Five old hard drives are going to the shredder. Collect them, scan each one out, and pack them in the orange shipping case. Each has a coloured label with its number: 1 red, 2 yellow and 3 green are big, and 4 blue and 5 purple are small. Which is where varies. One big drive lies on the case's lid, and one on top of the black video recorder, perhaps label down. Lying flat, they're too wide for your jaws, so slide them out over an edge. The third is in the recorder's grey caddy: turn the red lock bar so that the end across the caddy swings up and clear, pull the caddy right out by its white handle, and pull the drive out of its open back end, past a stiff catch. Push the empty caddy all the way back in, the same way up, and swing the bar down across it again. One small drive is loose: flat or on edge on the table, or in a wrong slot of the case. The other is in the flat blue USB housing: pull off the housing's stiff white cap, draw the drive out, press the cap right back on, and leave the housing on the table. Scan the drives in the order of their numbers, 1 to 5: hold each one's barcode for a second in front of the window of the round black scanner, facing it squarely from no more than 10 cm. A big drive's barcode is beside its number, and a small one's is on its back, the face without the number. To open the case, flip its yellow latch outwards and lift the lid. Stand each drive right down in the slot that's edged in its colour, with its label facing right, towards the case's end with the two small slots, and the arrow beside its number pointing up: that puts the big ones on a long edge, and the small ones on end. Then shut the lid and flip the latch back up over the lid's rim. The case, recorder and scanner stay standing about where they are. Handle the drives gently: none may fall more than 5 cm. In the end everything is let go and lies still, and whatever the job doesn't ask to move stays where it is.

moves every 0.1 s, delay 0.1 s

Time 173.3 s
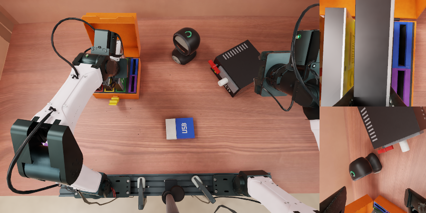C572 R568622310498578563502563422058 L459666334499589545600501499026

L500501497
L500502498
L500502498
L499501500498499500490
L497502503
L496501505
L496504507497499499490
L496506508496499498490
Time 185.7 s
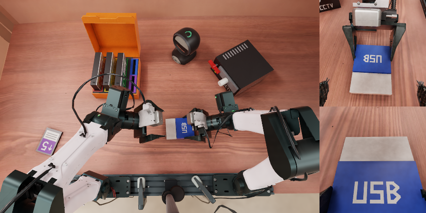C572 R524694283416554495495502600082 L502668281584554504506498400091

R500500500500500500460
R500500500500500500460
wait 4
L503503501500501499500
L506506501
L511512502500502499500
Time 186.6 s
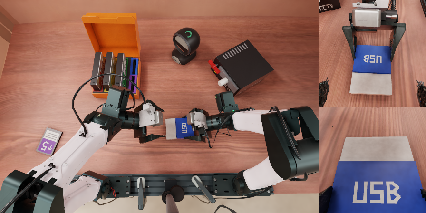C572 R524694283416554495495502600082 L503668281585553505505501400091

L513520501498502500500
L510520499496501501500
L506520499495500501500
L503518500496499501500
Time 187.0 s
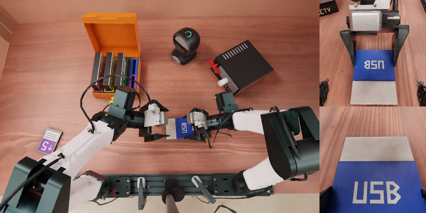C572 R524694283416554495495502600082 L507671282585552503502502400091

L502519499497499501500
L502517498497499501500
L502515498497500501500
L501515499497500501500
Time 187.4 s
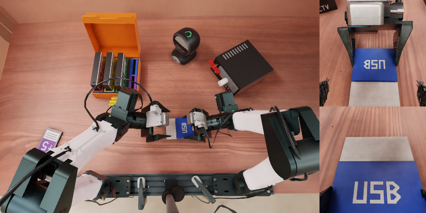C572 R524694283416554495495502600082 L508675282585552502502501400091

L501516499
L500515498
L500512498497499501500
L500509499
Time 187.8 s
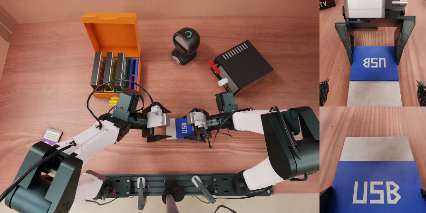C572 R524694283416554495495502600082 L508677282585552502502501400091

L500507499
L499508499
L499507499
L499507499
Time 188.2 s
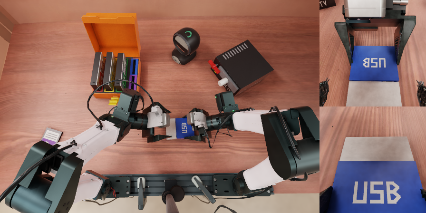C572 R524694283416554495495502600082 L508678282585552502503500400091

L499506499
L500504499
L500502500
hold
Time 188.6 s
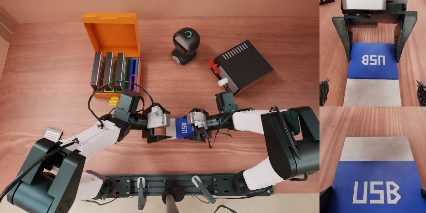C572 R524694283416554495495502600082 L508679282585553502503499400091

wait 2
L501502500
L501505500
L502511499
L502515498499499501500
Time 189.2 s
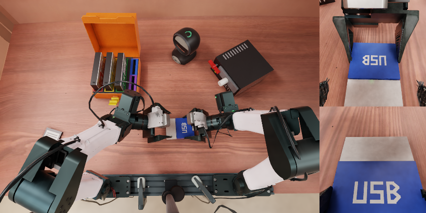C572 R524694283416554495495502600082 L509681282585552503503500400091

L501513497
L501512497
L501510499
L501510499499499502500
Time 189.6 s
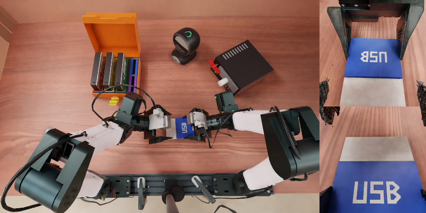C572 R524694283416554495495502600082 L509685282585553503504500400091

L501510498
L501507499
L500508499
L500508499
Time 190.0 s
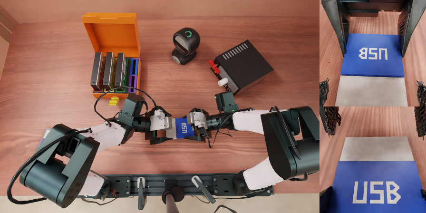C572 R524694283416554495495502600082 L510687281584554503504499400091

L500506499
L500503498
hold
hold
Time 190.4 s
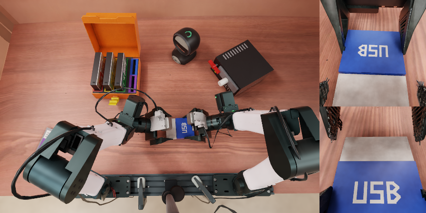C572 R524694283416554495495502600082 L510689281584554503504499400091

hold
L501502500
L501505500
L501508500
L500510499
L501510499
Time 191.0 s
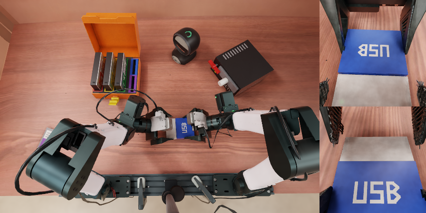C572 R524694283416554495495502600082 L510690281584554503504500400091

L501508499
L500508499
L500508499
L500506499
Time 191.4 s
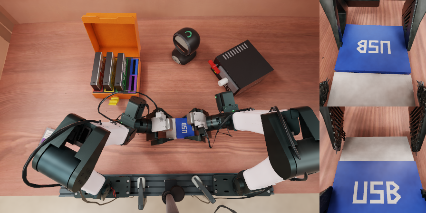C572 R524694283416554495495502600082 L511693281584554503504500400091

L500503499
hold
hold
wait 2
L500500500500500500460
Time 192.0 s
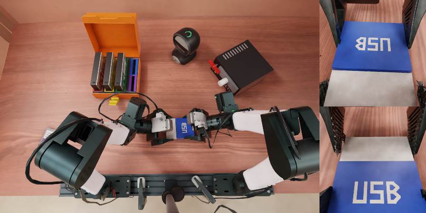C572 R524694283416554495495502600082 L511694281584554503504499400091

L500500500500500500460
L500500500500500500460
L500500500500500500460
L500500500500500500460
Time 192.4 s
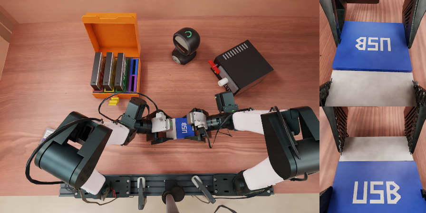C572 R524694283416554495495502600082 L511694281584554503504499400082

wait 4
R502501501 L497499502501499500490
R504501501 L495497503
R509502501499501498490 L492501501500498501490
R513503502 L490504497498499502490
R517504503500502497490 L485505497498498503490
R519505504500503496490 L482506498498497504490
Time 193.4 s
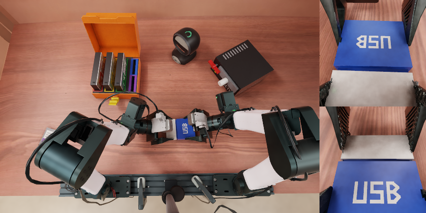C572 R526694282416554494494502600082 L510694280584554502503499400082

R518505505500502496490 L479507499498496504490
R518505506500502495490 L479508498498496505490
R515505506501502496490 L482508498498497505490
R512503506502501497490 L483508499498497504490
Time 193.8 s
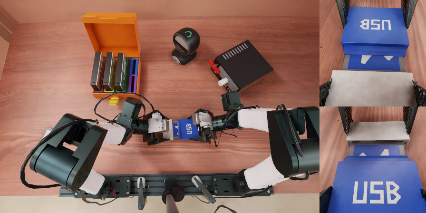C572 R530694282416554494495503600082 L507694280583555502504498400082

R511501505501500499490 L483507499499497503490
R510500506501500500490 L484504501500498502490
R508499507502499501490 L487501501501499501490
R506499507 L489501501
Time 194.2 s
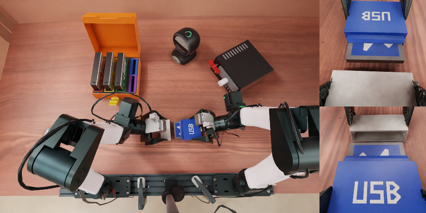C572 R531694282416554493493503600082 L504694280584554502504498400082

R505499507 L492500502501499500490
R505499507 L493498503502499499490
R505499507 L493499502
R504499507 L494499501
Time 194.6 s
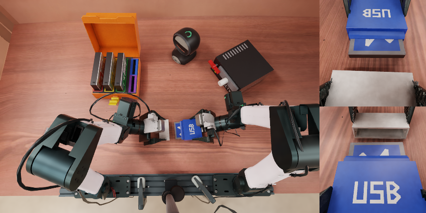C572 R532694282416553493493502600082 L503694280584554502504499400082

R503499506 L495499501
R502499504 L495499501
R501499503 L495499501
R500499502 L495499501
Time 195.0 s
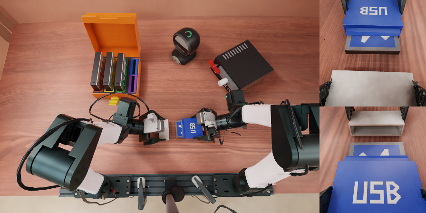C572 R533694283416554494494502600082 L503694280584554503504499400082

L496499501
L498499500
hold
hold
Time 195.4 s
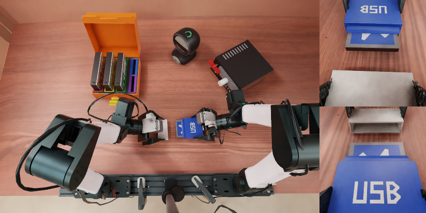C572 R533694283416554494494502600082 L502694280584554503504499400082

hold
hold
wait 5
R499493500 L500499501500500500514
R499487500 L500499501500500500511
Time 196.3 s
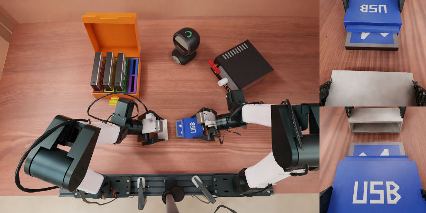C572 R533694283416554493494503600082 L502694280584554503504499400082

R498475506503501501490 L502496501500501500510
R497463514507501501490 L503492501
R492454533513503504490 L505484503
R487453546517504506490 L506477505
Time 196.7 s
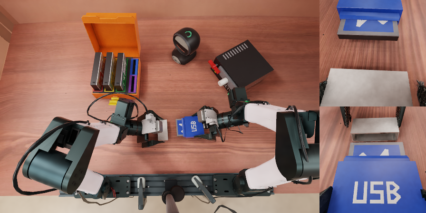C572 R533686286416554496495499600082 L501693279583555502505497400091

R483448553518504510490 L505470509502500498461
R477442554518503512490 L503464512501498497461
R478446541515502512490 L502469515495491494482
R481452527511501511490 L501475518488485491500
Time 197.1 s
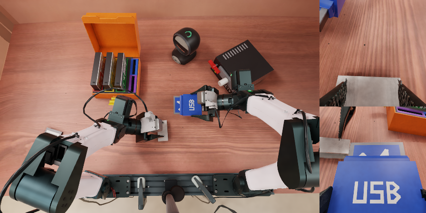C572 R528673306413547513501477597082 L501684280584555504507497400053

R487467510505500509490 L500477530478477484500
R490476503502499506490 L499474538471473478500
R492481500502498505490 L496477532462472473500
R493482500504497504490 L493485522453475471500
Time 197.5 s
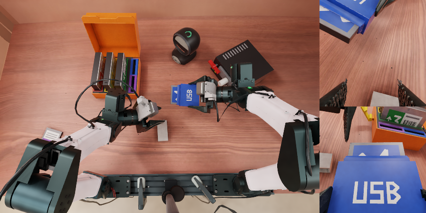C572 R527669309411543515505476597082 L500674295589538524531485406053

R493483500504497503490 L489488512446479468500
R493483500504497503490 L486488509444482466500
R495486499504498503490 L485487503443487466500
R497490499502499502490 L484488498442492466500
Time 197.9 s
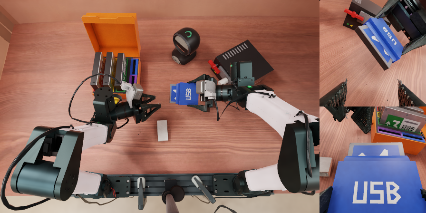C572 R525666309410541514503474596082 L495666302592517535538442428053

R498496499 L490492495447496470500
L496496494452500474500
L506502495462502482500
L512505499471502488500
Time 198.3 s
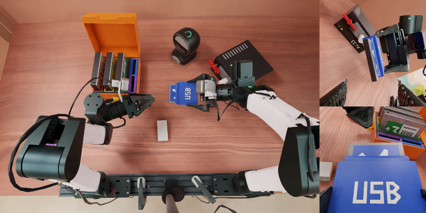C572 R525665309409540514503474596082 L492661303593504535520412457053

L515506501481502493500
L515505503488501496500
L510504505493500498500
L506502507496499499500
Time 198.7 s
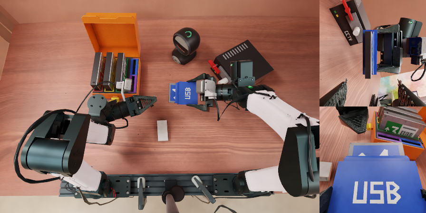C572 R525665309409540514503473596082 L495661301594504533514406470053

L505502507
L505502506
L505502506
L504502506
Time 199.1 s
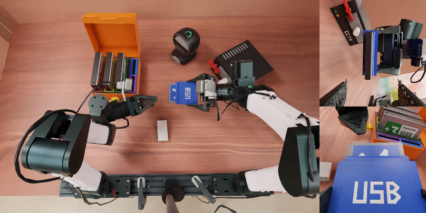C572 R525665309409540514503473596082 L496661302594504533514405471053

L503502504
L502502502
L501501501
hold
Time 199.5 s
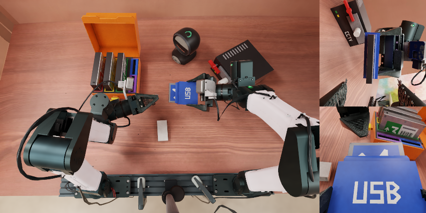C572 R525665309409540514503473596082 L496662303594504533514405472053

hold
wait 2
L505501502501500499500
L509502504
L517503507
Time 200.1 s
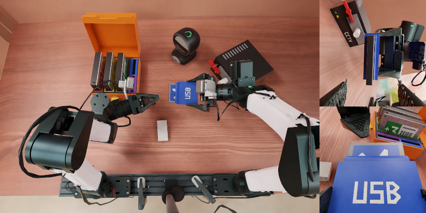C572 R525665309409540514503473596082 L498663304594503533513405471053

L520501509501498499500
L517500509502498499500
L513501509501497500500
L511501508
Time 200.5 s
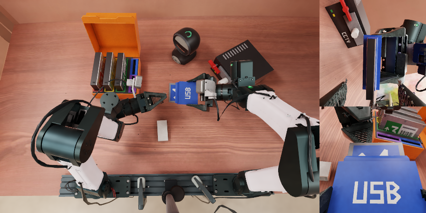C572 R525665309410540514503473596082 L504663306595502533513405471053

L510500507
L508502506
L507502505
L507501504
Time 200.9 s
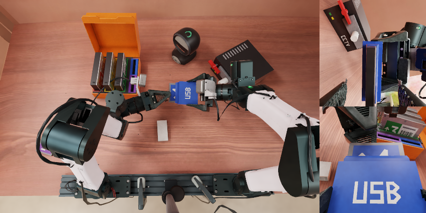C572 R525665309410540514503473596082 L508663307594502534513406470053

L507500504
L507500504
L504500503
L502501502
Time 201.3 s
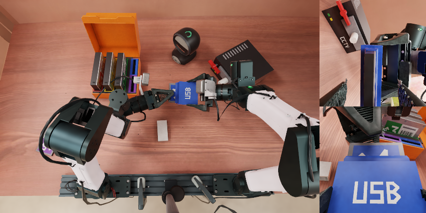C572 R525665309410540514503473596082 L510663308594502534513406470053

hold
hold
L500501501500500500460
L500501500500500500460
